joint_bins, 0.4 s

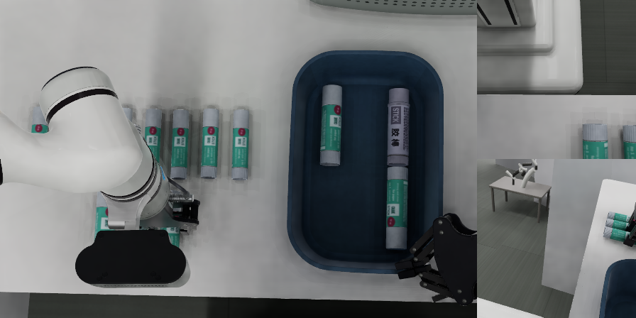R joints 9 98 -115 -68 -81 -74 59, 175 -82 64, -15 81 -57, 95 28 14, 2. L joints -51 -88 156 86 107 66 -63, 222 182 19, -14 0 -99, 1 100 0, 30. Camera 140 -2 903, 18 12 -98, 2 -99 -12

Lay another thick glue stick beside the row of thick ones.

128 128 128 128 128 128 128 0 101 139 108 158 108 154 101 118
